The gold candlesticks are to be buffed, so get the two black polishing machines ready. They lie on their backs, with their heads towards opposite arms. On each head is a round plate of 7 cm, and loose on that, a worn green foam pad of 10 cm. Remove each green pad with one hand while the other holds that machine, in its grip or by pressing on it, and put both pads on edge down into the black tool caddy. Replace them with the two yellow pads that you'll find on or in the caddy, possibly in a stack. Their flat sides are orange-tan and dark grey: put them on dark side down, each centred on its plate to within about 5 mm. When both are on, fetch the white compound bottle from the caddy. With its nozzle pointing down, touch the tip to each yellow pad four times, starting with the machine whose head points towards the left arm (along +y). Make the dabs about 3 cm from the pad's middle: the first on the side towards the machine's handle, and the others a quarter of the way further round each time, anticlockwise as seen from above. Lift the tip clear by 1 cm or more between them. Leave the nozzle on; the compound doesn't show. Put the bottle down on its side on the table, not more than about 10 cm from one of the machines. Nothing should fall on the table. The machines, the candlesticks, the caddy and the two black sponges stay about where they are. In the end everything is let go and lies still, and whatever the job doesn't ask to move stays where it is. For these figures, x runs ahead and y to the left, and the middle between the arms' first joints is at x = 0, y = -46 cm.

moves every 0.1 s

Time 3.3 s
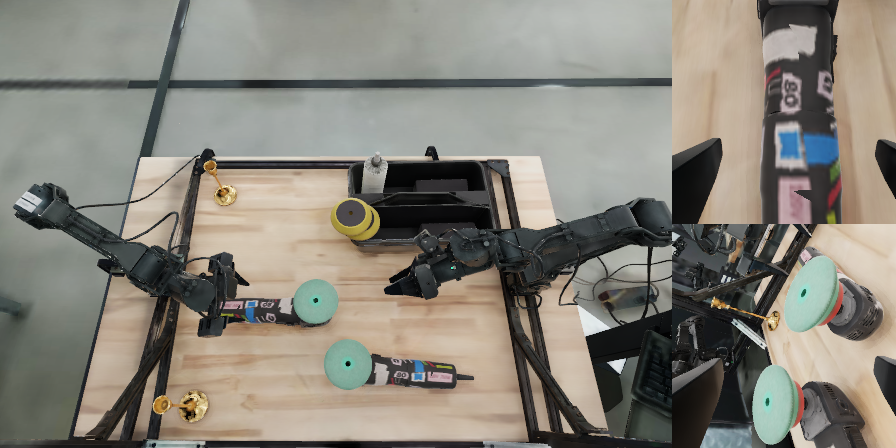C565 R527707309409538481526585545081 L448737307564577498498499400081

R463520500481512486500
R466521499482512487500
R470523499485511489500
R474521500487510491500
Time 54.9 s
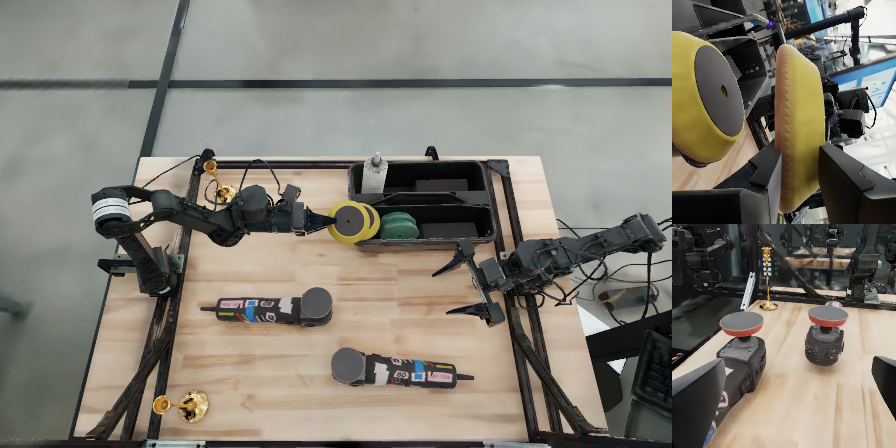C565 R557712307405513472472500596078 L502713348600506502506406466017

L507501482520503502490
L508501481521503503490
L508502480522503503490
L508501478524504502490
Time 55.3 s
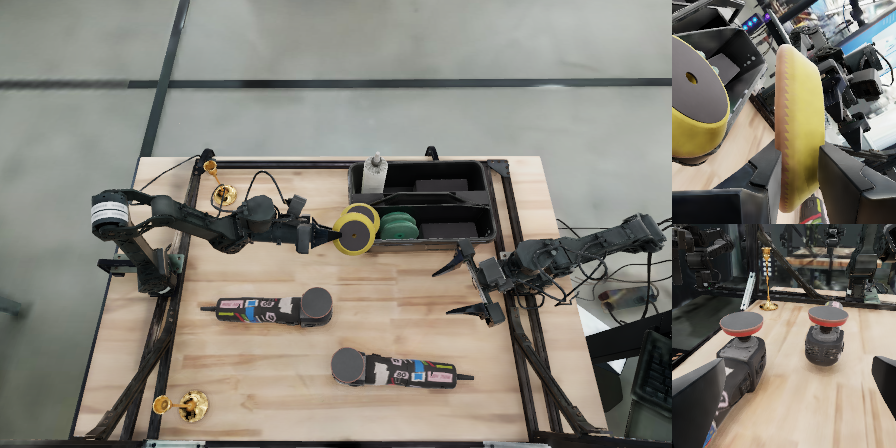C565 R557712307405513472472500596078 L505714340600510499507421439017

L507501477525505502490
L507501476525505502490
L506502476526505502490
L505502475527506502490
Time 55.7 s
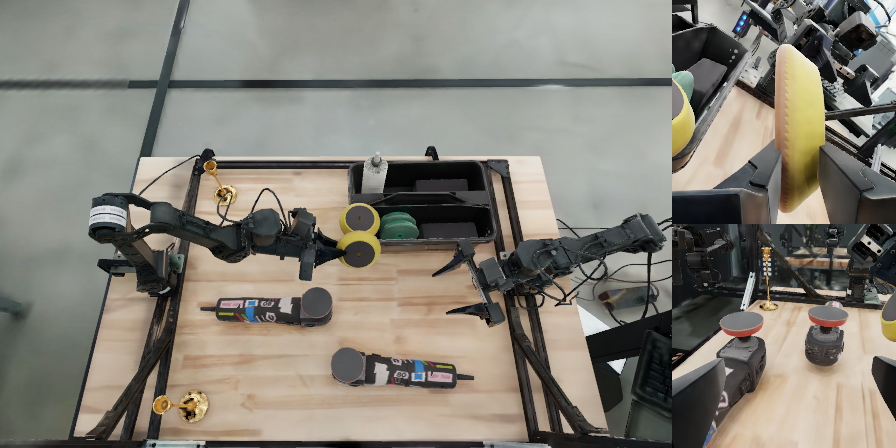C565 R557712307405513472472500596078 L507715330599513494502447415017

L505501473528506502490
L504501473528507501490
L503500473528507500490
L502501473529507500490
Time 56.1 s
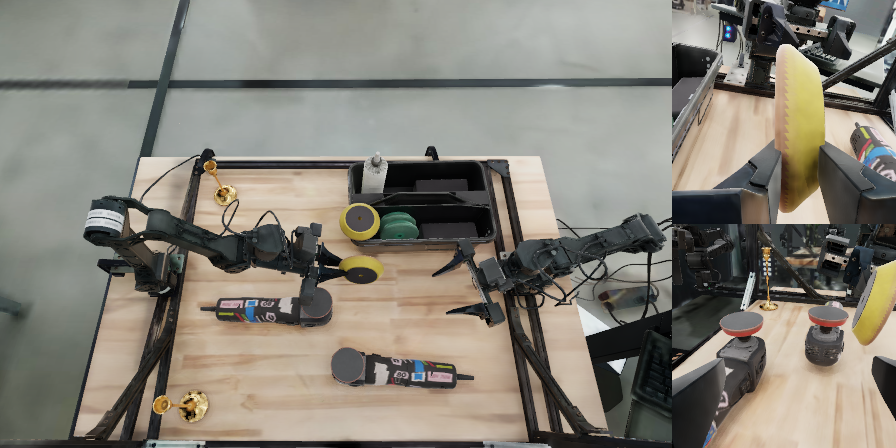C565 R557712307405513472472500596078 L508715319598518489492484402017

L502501472529507500490
L501500472529508500490
L499500472529508500490
L498500472529509499490
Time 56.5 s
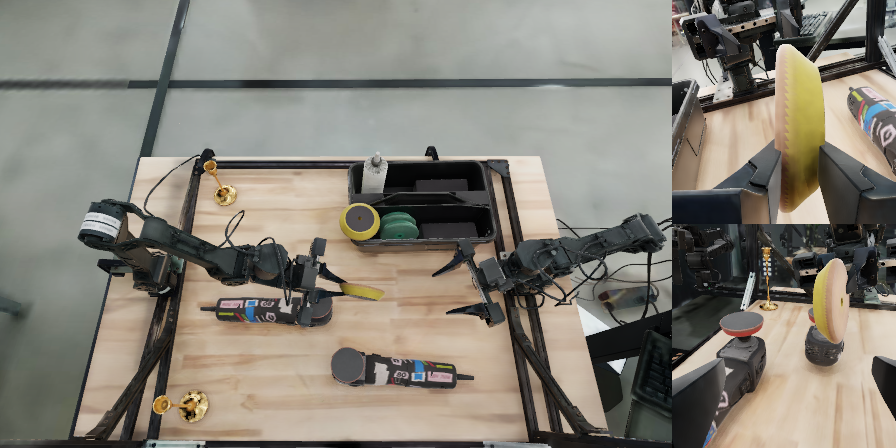C565 R557712307405513472472500596078 L508716308596523485480524405017

L498500473529509499490
L497500474529509498490
L496500474528509498490
L495500475527509498490
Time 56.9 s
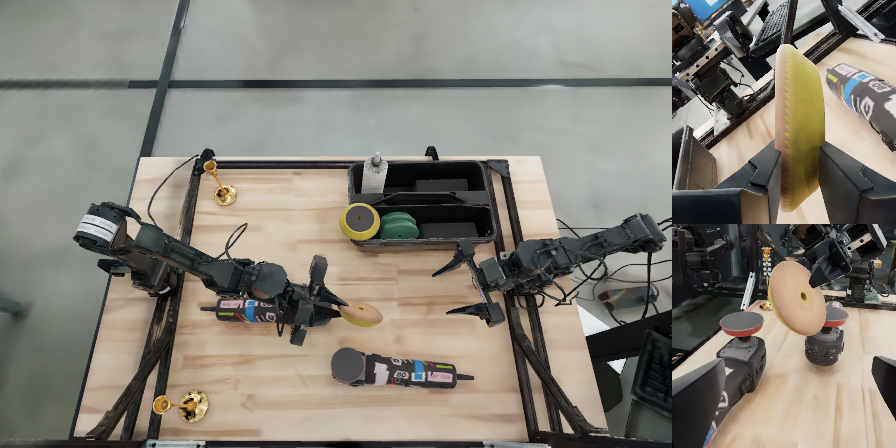C565 R557712307405513472472500596078 L507716297594527481469558425017

L495499475526509498490
L494500476525509497490
L494499477524509497490
L494499479523508497490
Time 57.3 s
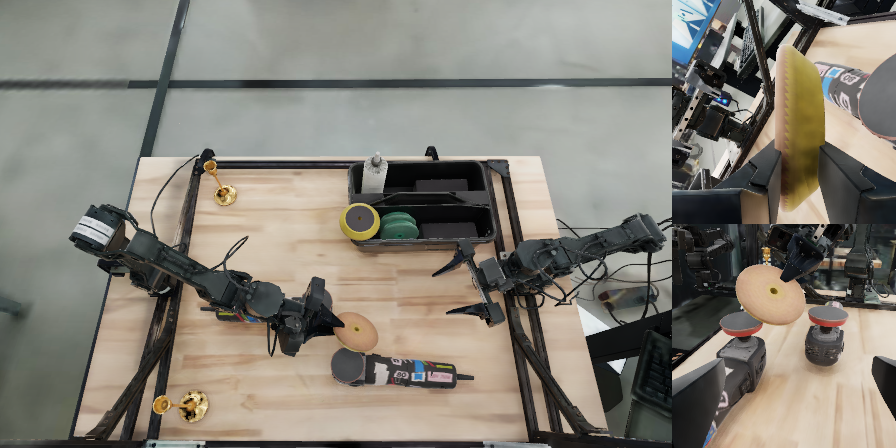C565 R557712307405513472472500596078 L504716287593530478463581454017

L493499481522508497490
L493499482521508497490
L493500483519508497490
L494499484517507497490
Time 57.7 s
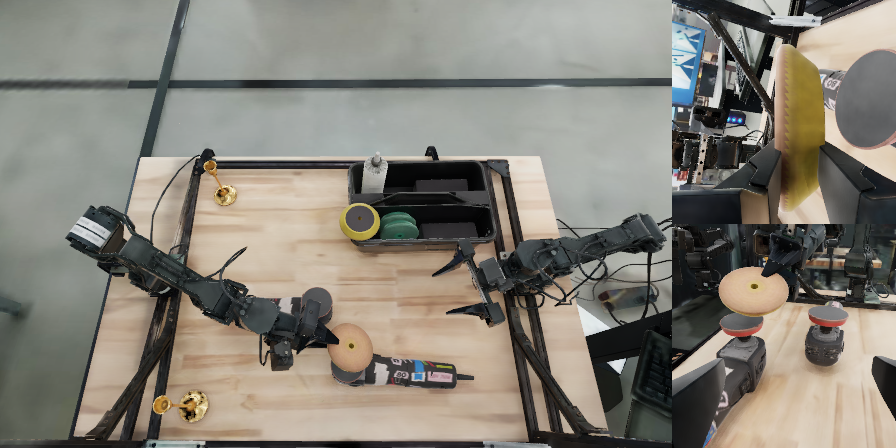C565 R557712307405513472472500596078 L502716280591533476463591483017

L494499486515506498490
L495499487514505498490
L496499490512505498490
L496498492510504498490
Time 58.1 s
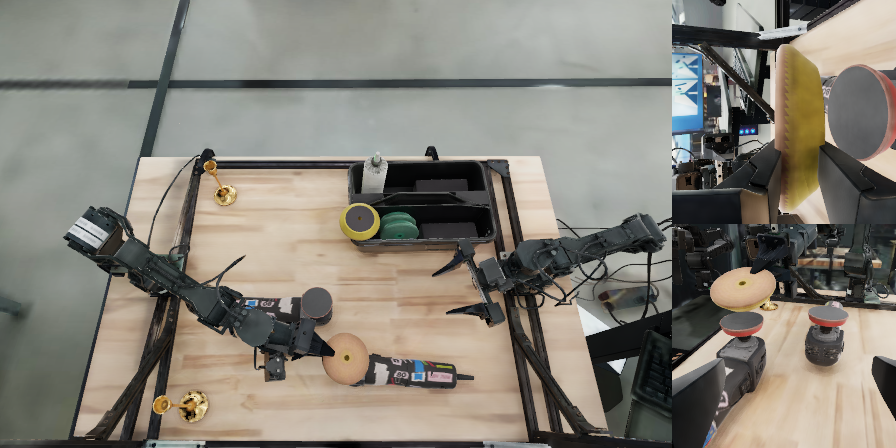C565 R557712307405513472472500596078 L500716275590535475465593502017

L497499494508503498490
L498499495506502499490
L499499497503501499490
hold
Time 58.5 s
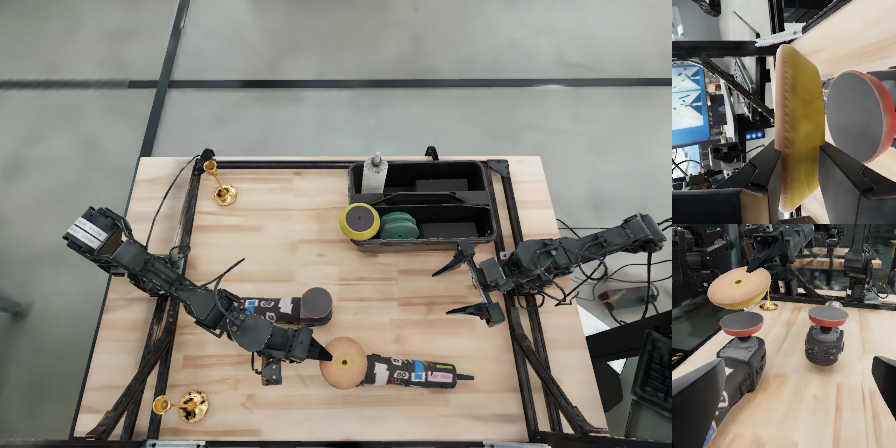C565 R557712307405513472472500596078 L499715274590535475466594509017

hold
hold
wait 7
L503504500
L505507501
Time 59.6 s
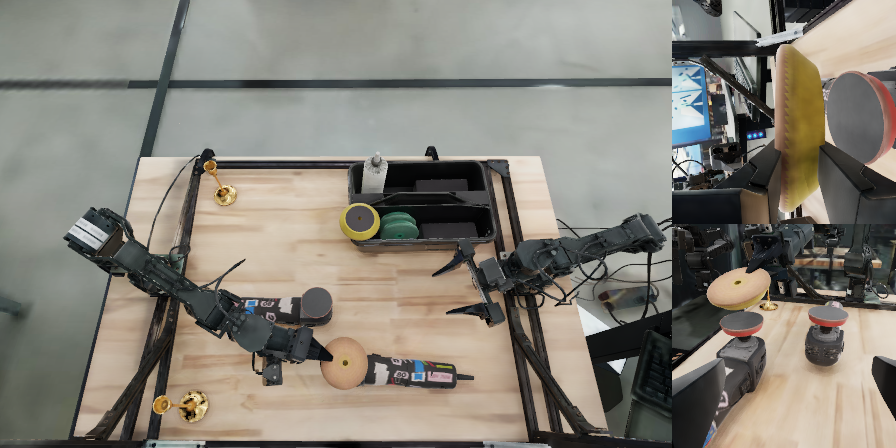C565 R557712307405513472472500596078 L499716274590535475466594509017

L506511501
L506513501
L506514500
L504512500
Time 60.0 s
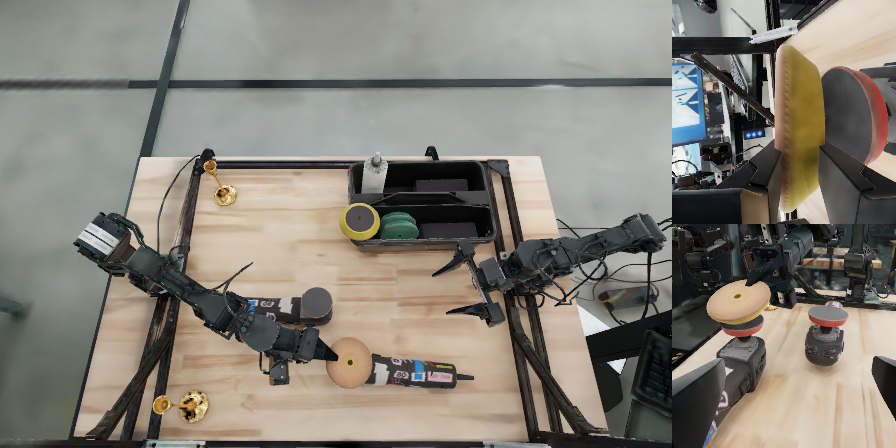C565 R557712307405513472472500596078 L502721274590535475466594509017

L503510501
L501506500500500500514
L500504500500500500505
L500502500501500503512
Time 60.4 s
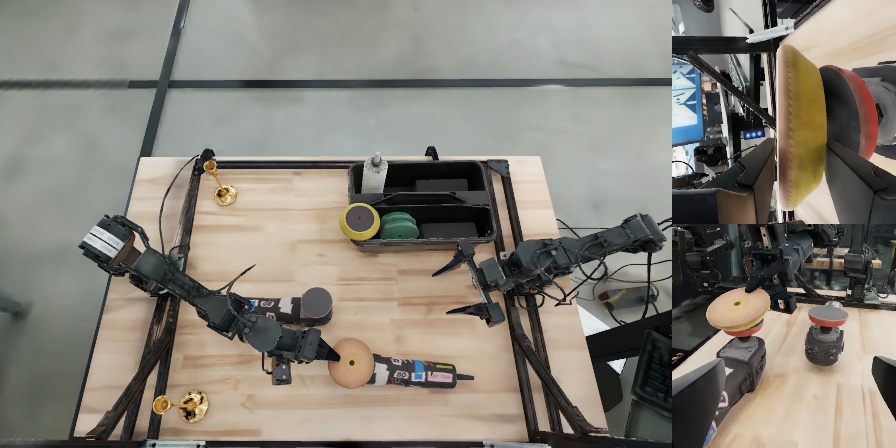C565 R557712307405513472472500596078 L502723274590535475466594509025

L500501500502500505506
L500500500502500509510
L500501500503500511505
L500501499503500514506
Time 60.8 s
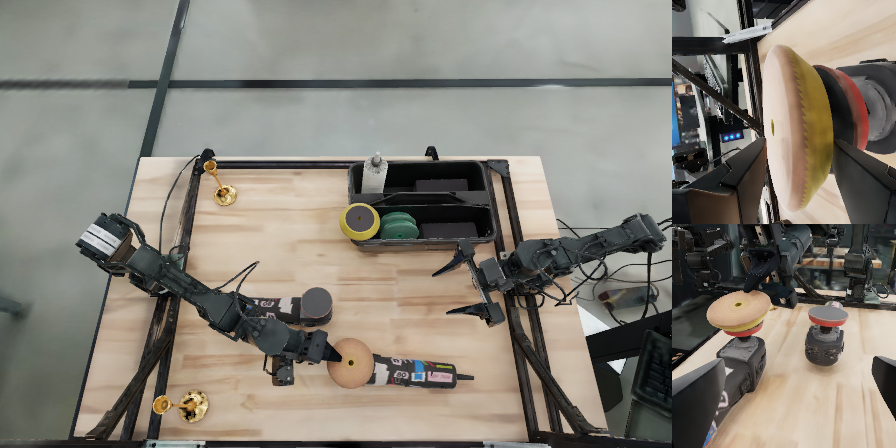C565 R557712307405513472472500596078 L502724274585548477454588513034

L500502500504500515500
L497500500503500513500
L495501500503501510500
L492502501501501505500
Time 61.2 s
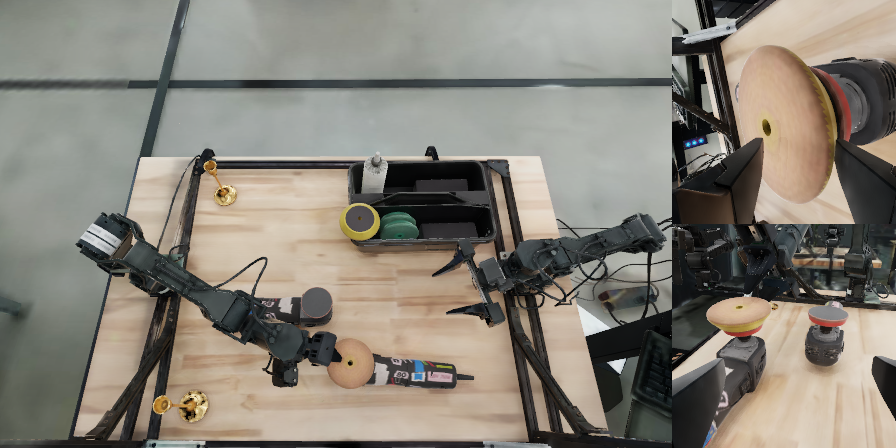C565 R557712307405513472472500596078 L501724275576562479441579516037

L492501502
L491502503
L494501501
L494499501
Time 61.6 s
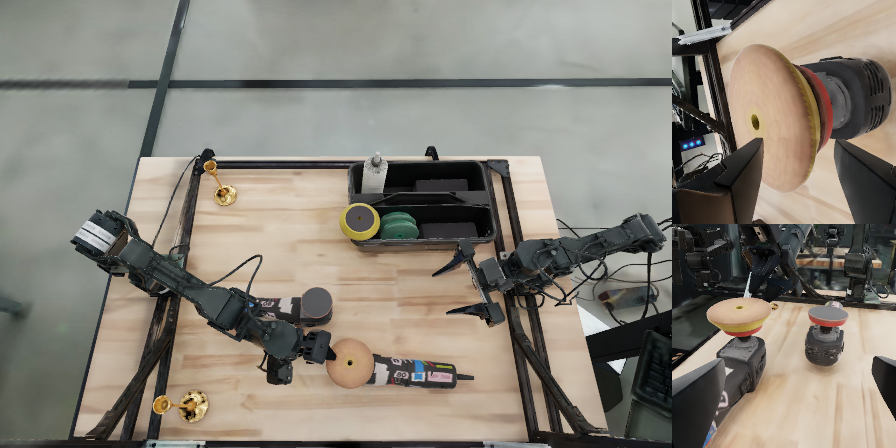C565 R557712307405513472472500596078 L498724276576562479440579516037

L494500501
L493500501500500499500
L494500501
L495499502
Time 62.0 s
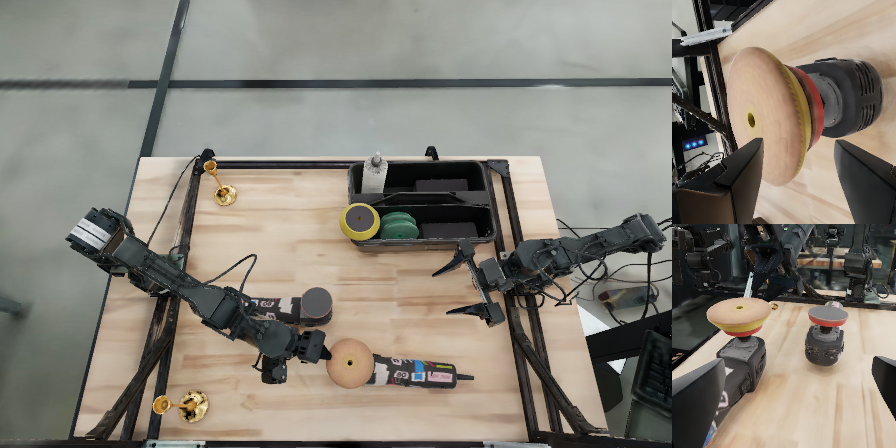C565 R557712307405513472472500596078 L496724276576561478441579517037

L495500502500500499500
L495500502
L495500501
L495499501499500499500
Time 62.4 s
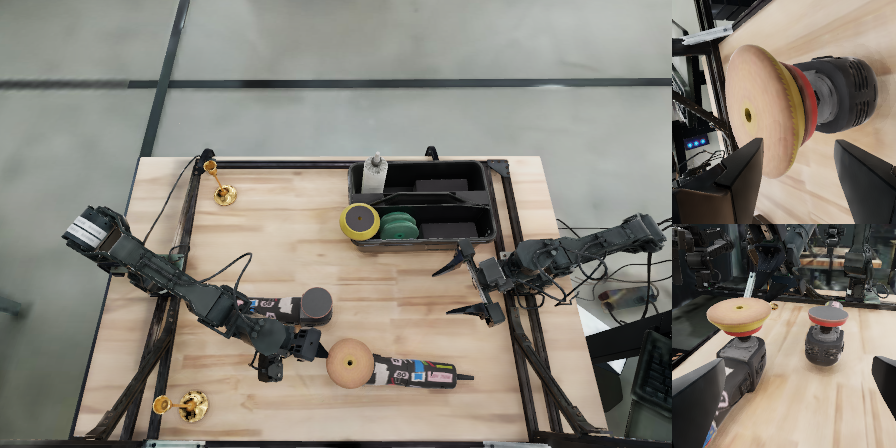C565 R557712307405513472472500596078 L494724277577560478442580516037

L495500501
L496500501
L495500502500499499500
L495499501
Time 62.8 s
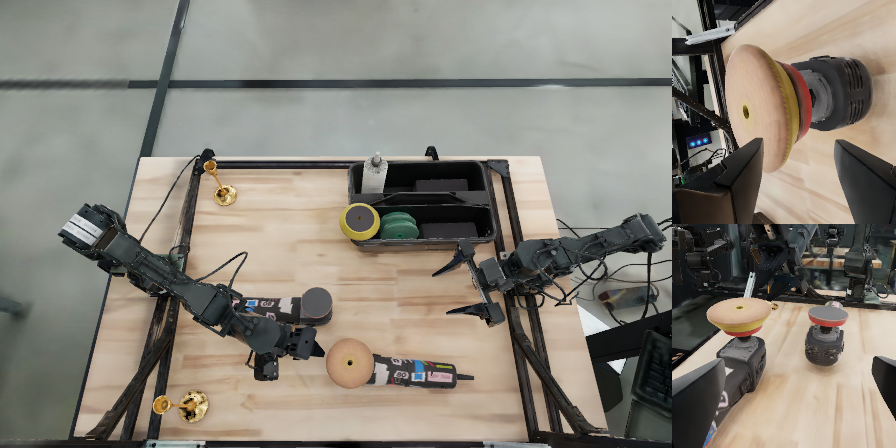C565 R557712307405513472472500596078 L492724277578559478443581516037

L495499501500500499500
L498499501
hold
hold
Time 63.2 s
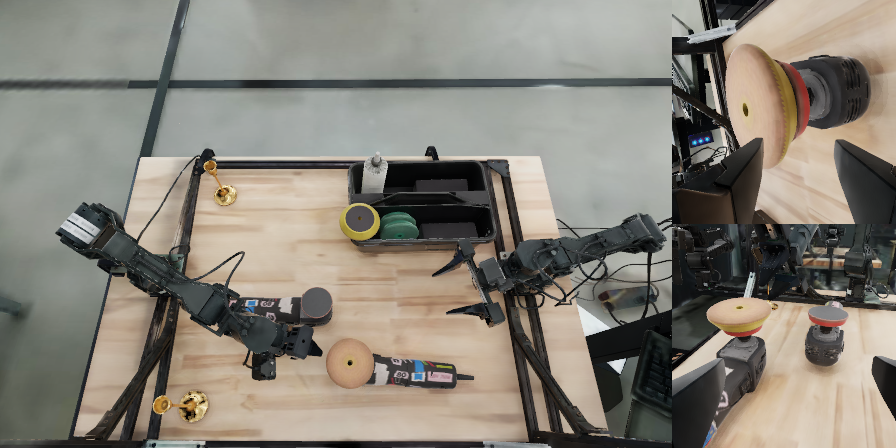C565 R557712307405513472472500596078 L491723277578558478444581515037

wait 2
L503502499
L506502498
L510503497
L513504497
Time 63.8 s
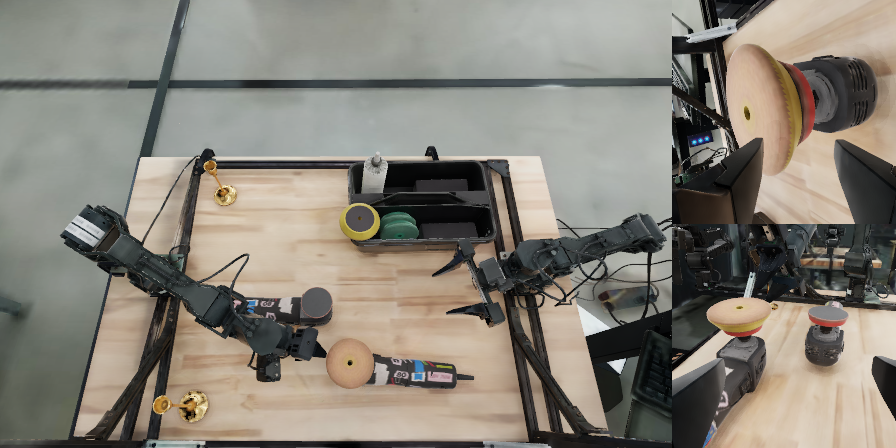C565 R557712307405513472472500596078 L494724277578558479444581515037

L513504497
L513503497
L513503496
L508502497
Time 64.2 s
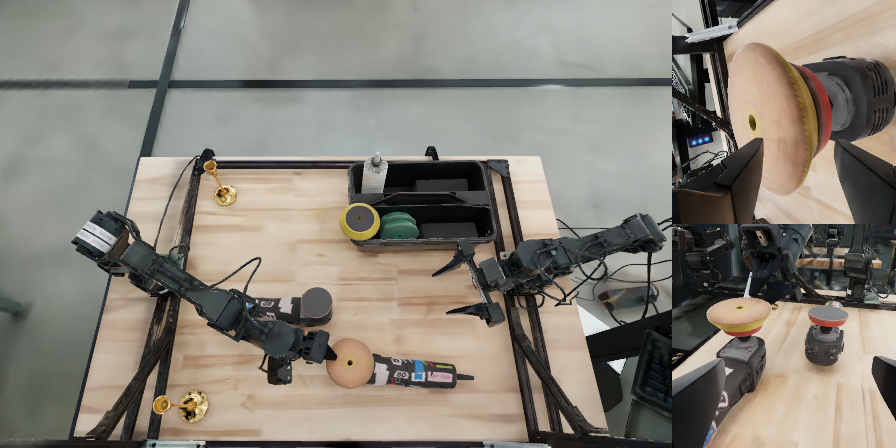C565 R557712307405513472472500596079 L499726275578558479444581515037

L504502499500500500494
L504501498500500500494
L503500499500500500484
L501499499500500499487
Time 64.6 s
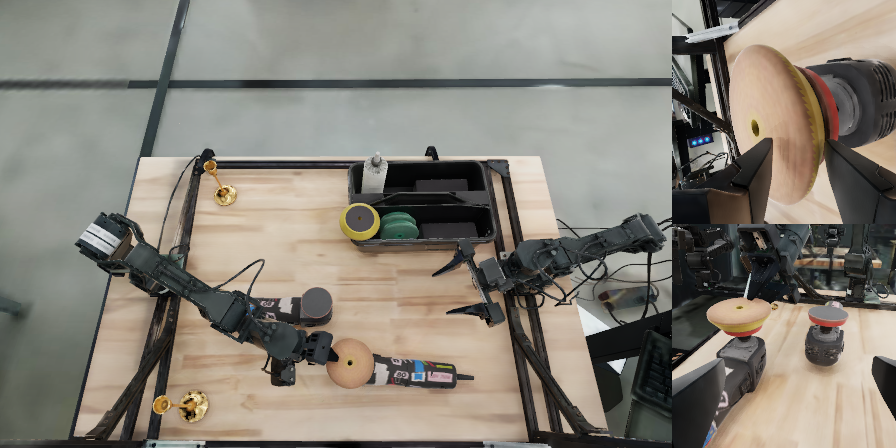C565 R557712307405513472472500596079 L500726275578558479444581515024

L500500500500500500492
hold
hold
hold
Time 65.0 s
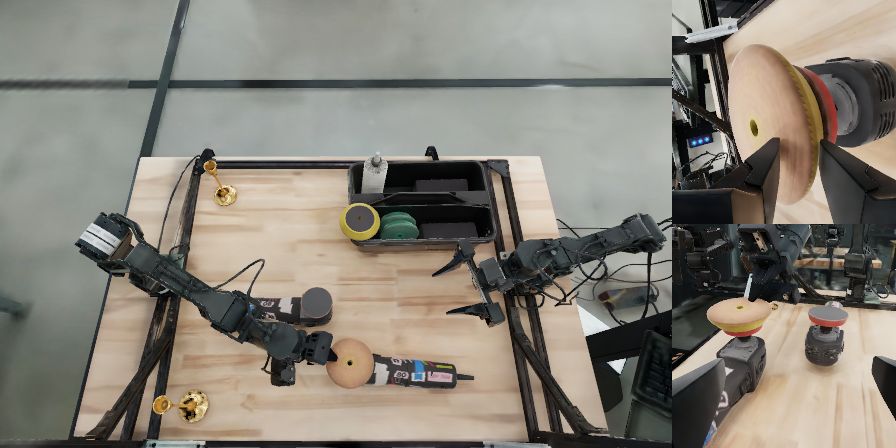C565 R557712307405513472472500596079 L500726275578558479444581515020

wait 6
L499500500
L498500500
L497499499
L497500499
L497501500
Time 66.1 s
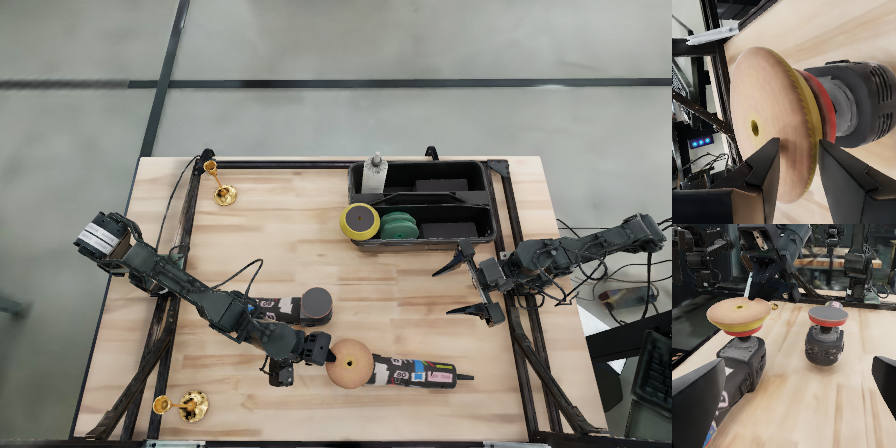C565 R557712307405513472472500596079 L499726275578558478444581515020

L498501501
hold
hold
hold
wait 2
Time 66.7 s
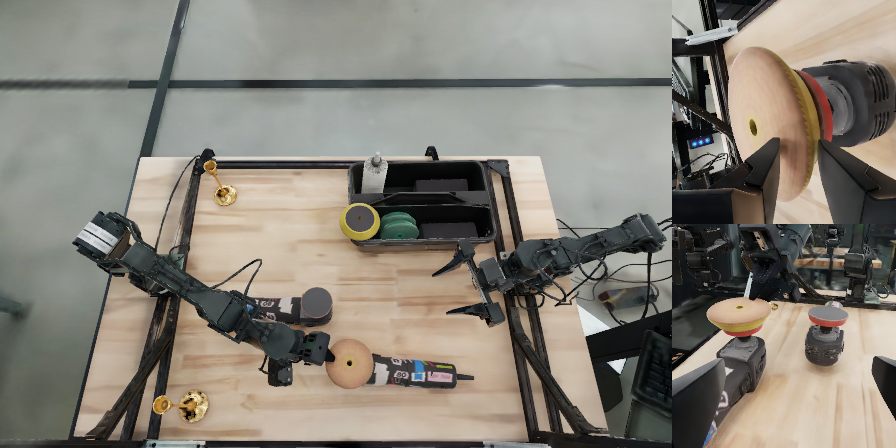C565 R557712307405513472472500596079 L499726275578558478444581516020

L500500500500500500510
L500499499500500500510
L500500500500500500507
hold
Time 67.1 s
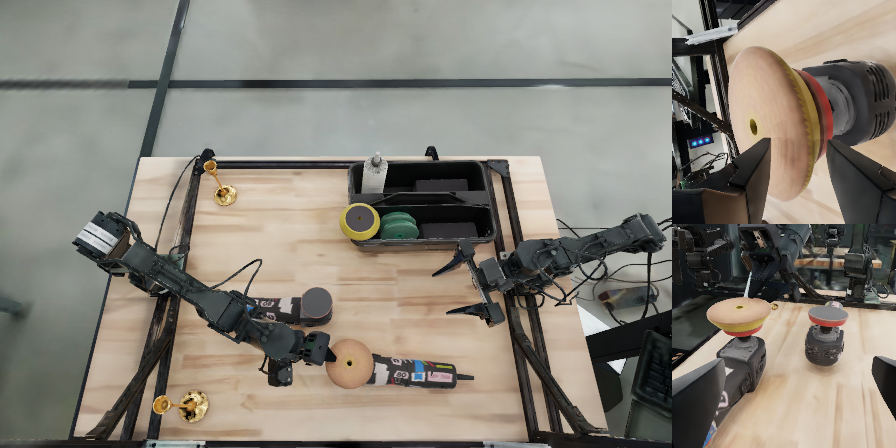C565 R557712307405513472472500596079 L499726275578558478444581515029

hold
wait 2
L497499501
L494498502
L494498502
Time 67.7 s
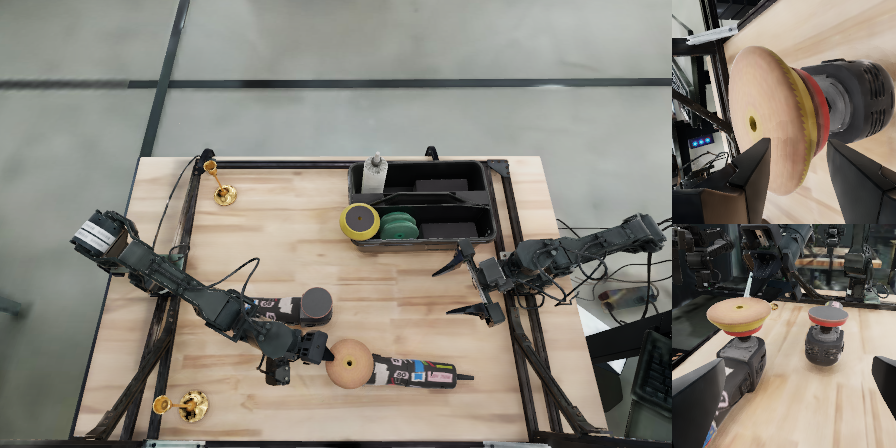C565 R557712307405513472472500596079 L498725275578558478444581516029

L495498501
L495498502
L494498502
L495498501
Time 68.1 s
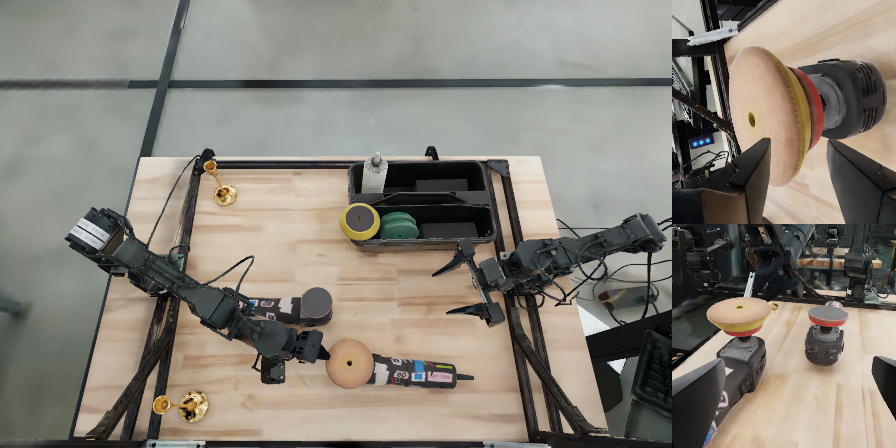C565 R557712307405513472472500596079 L496725276578558478444581516029

L495499501
L495499501
L495498501
L496498501
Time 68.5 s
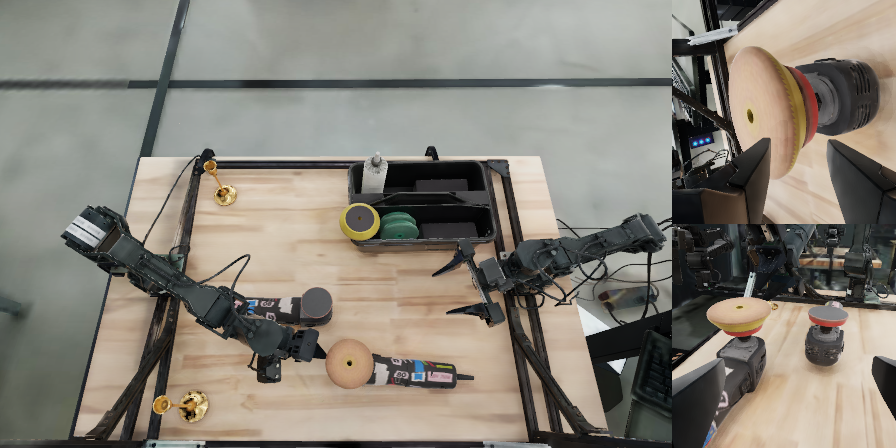C565 R557712307405513472472500596079 L494724276578558478444581516029

L496498502
L497500502
L497499501
L496499501
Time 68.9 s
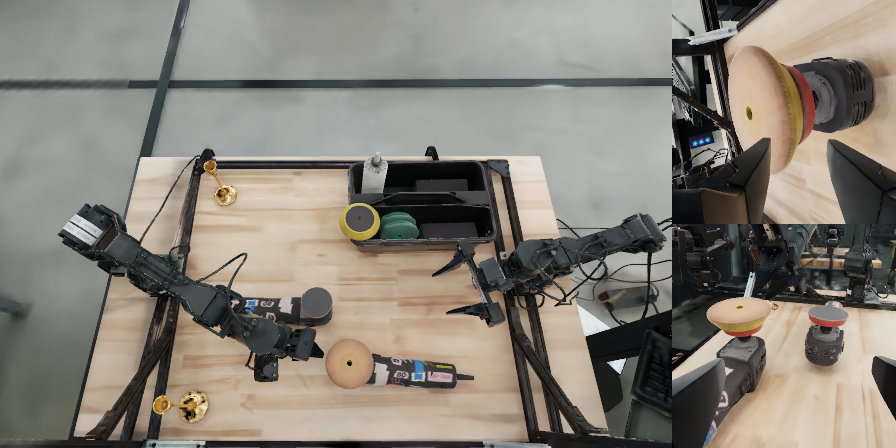C565 R557712307405513472472500596079 L492723276578558478444581516029

L495498501
L495499502
L497499501
hold
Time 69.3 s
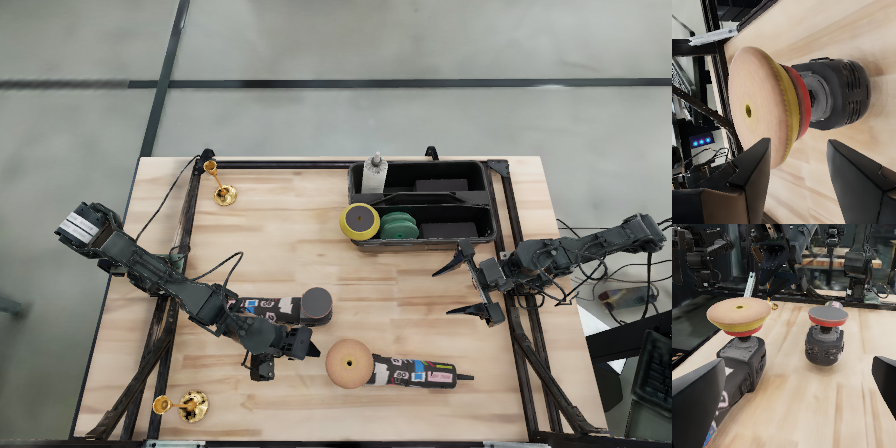C565 R557712307405513472472500596079 L491723277578558478444581516029

hold
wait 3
L499497506500499499505
L499495512500498498505
L499496512
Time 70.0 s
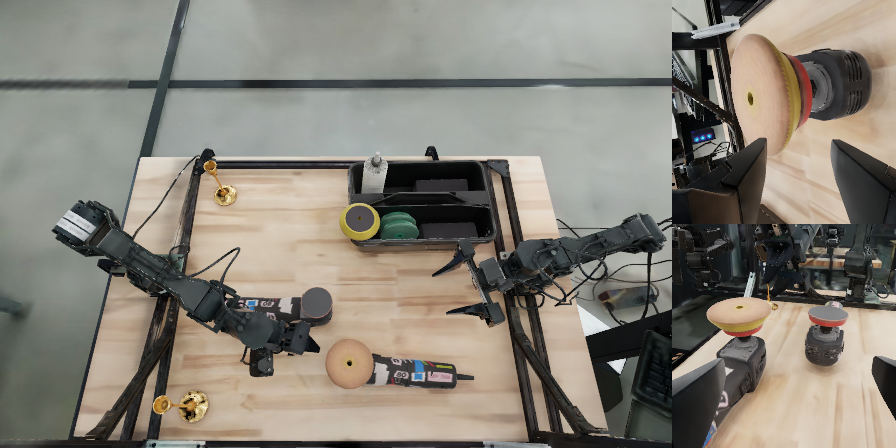C565 R557712307405513472472500596079 L490722279579557479445582514034

L499496511500499497500
L498497513500499497500
L499496514499498497500
L499496514500498497500
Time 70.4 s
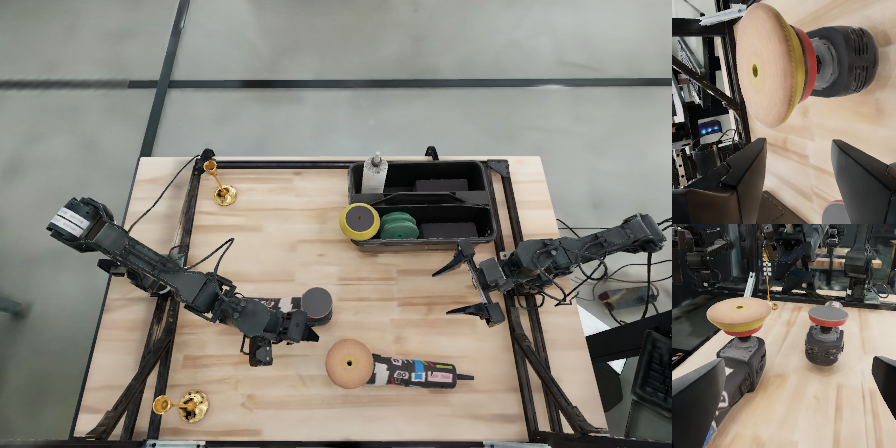C565 R557712307405513472472500596079 L490720285582554481448584512034

L499497515500498497500
L499497515500498498500
L499497511500498498500
L500497512500498498505
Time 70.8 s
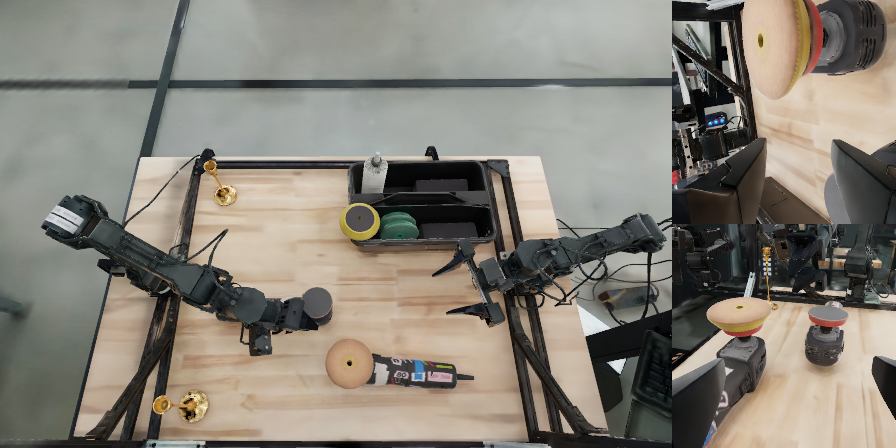C565 R557712307405513472472500596079 L490719290584551483450586511035

L500499513500499498505
L500499515500499497500
L499499514500498497500
L500498515500498497500
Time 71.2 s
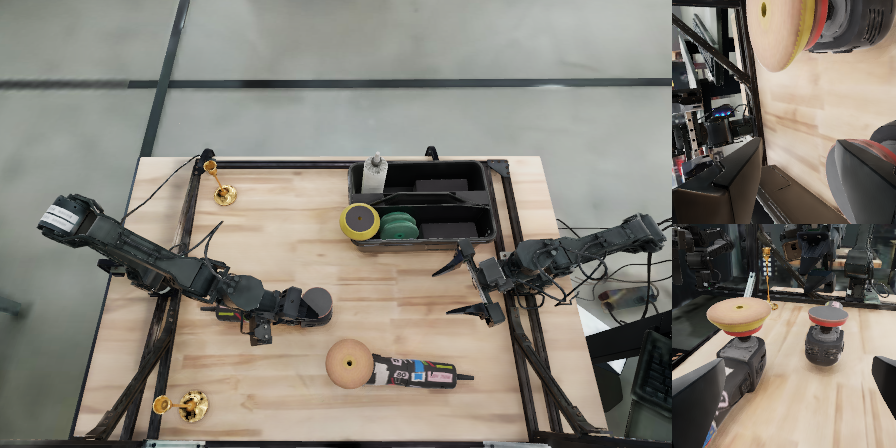C565 R557712307405513472472500596079 L490718296587548485453588510038

L500498516500498497500
L500498515500498497500
L500498510
L500499510500499499500
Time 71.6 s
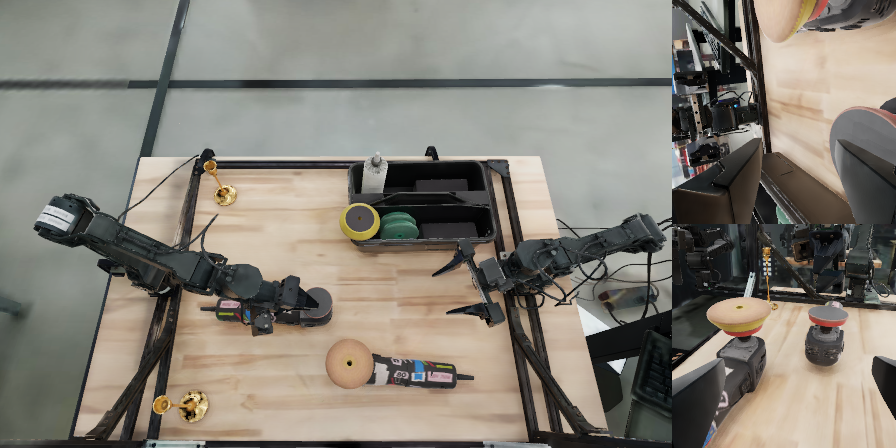C565 R557712307405513472472500596079 L490718301588545487456589508038

L500500513500499498500
L501500515500498497500
L501500515500498497500
L501499515500498497500
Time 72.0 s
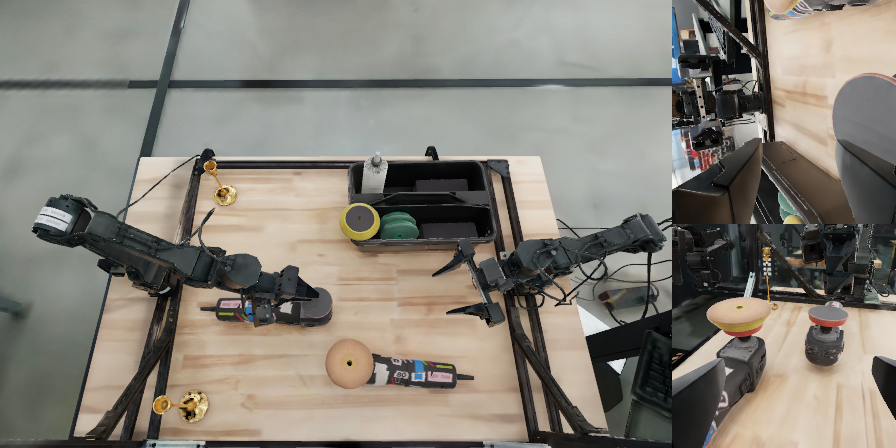C565 R557712307405513472472500596079 L490718307590542490459591507038

L500499515500498497500
L500499515500498497500
L500499511
L501499511500499498505
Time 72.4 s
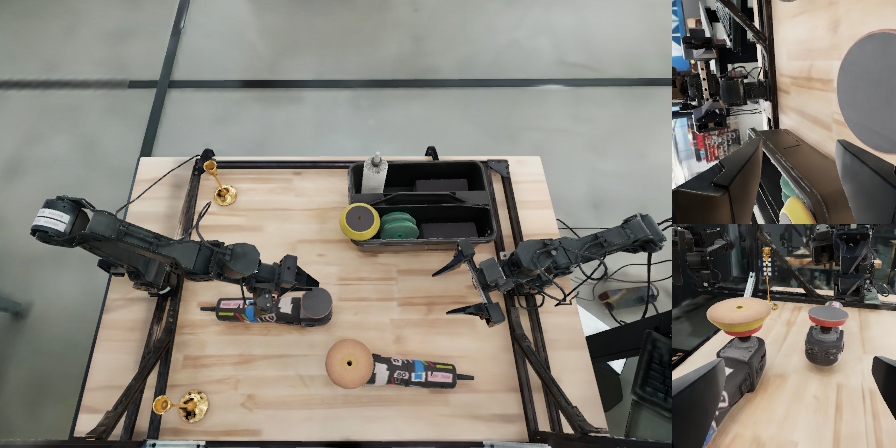C565 R557712307405513472472500596079 L490717312592539492461592506039

L501500512500499498505
L501501515500498498500
L501501515500498498500
L501501515500498497500
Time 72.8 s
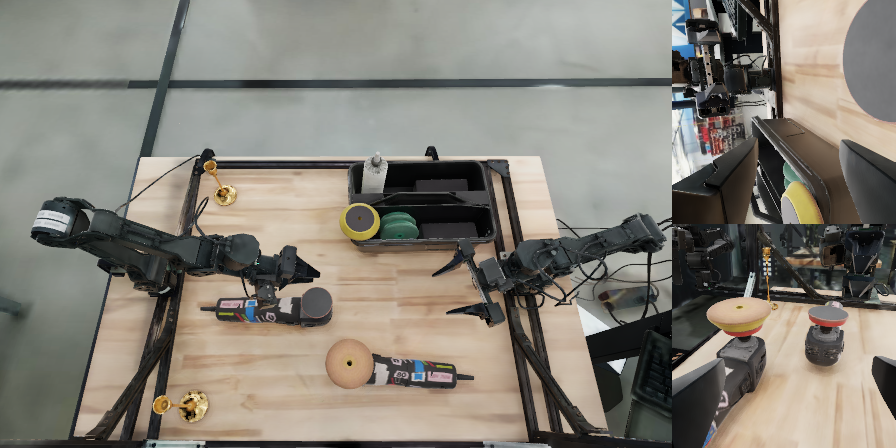C565 R557712307405513472472500596079 L491717318593536494464593504043

L501500515500498497500
L501500515500498497500
L501500510
L501501510500499498500
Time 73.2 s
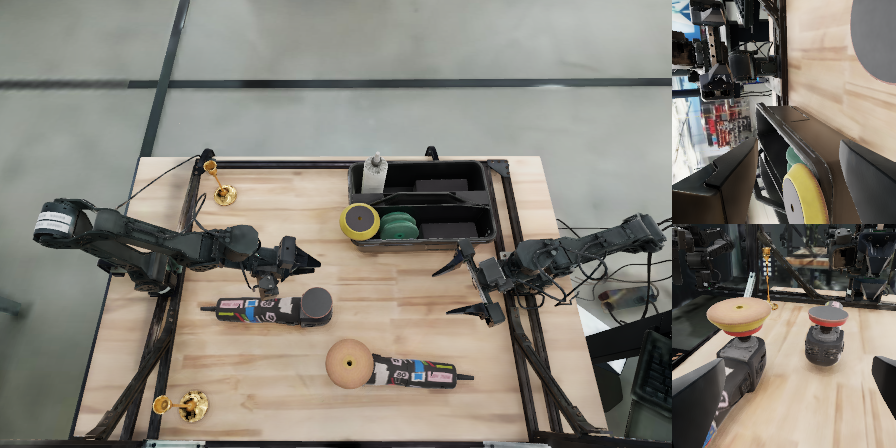C565 R557712307405513472472500596079 L491718323594533496467594503043

L501502512500499498500
L501502515500498497500
L501502515500498498500
L502501514500498498500
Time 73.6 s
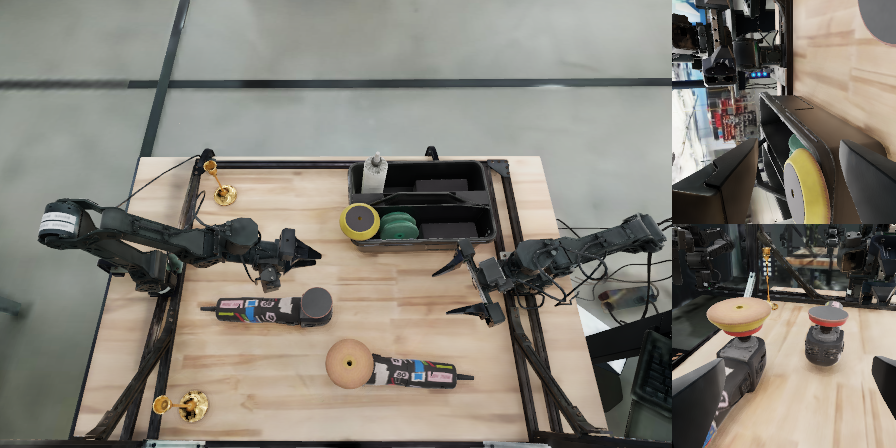C565 R557712307405513472472500596079 L491718329596530499470596502043

L502502515500498497500
L502501515500498497500
L501501510
L501502510500499498500
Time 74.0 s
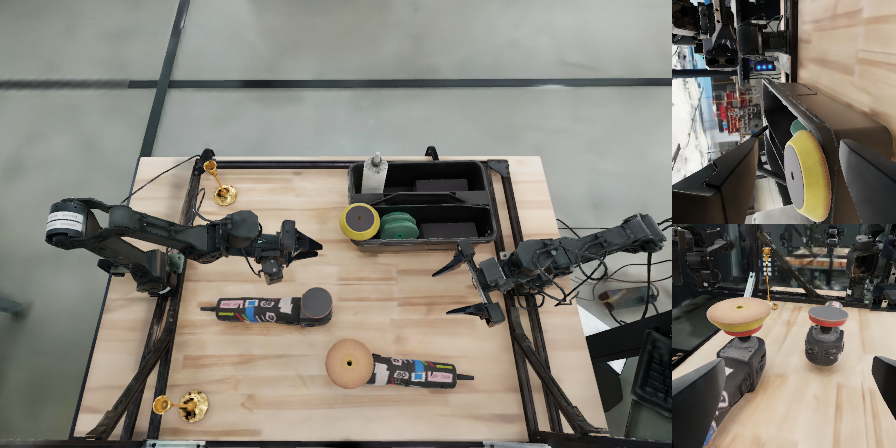C565 R557712307405513472472500596079 L492719334596527501473596501043

L502502512
L502503514500499497500
L502503514500498497500
L502504514500498497500
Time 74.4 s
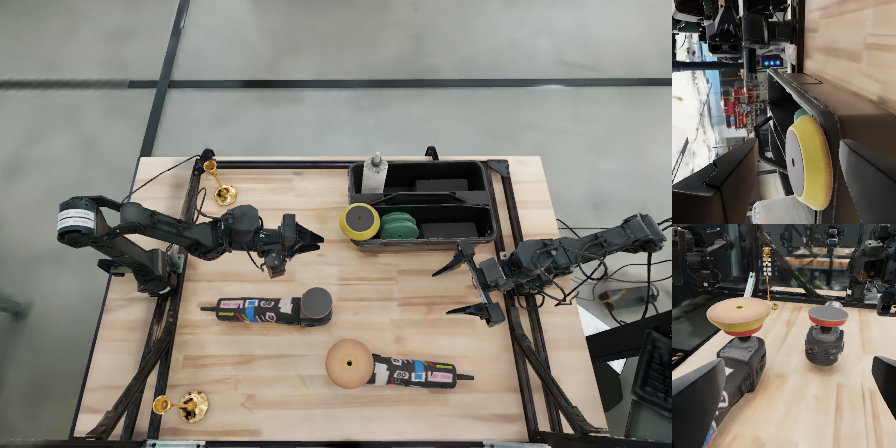C565 R557712307405513472472500596079 L493720339597523503477597500043

L503503515500498498500
L503504515500498498500
L502502511
L502502510500499498500
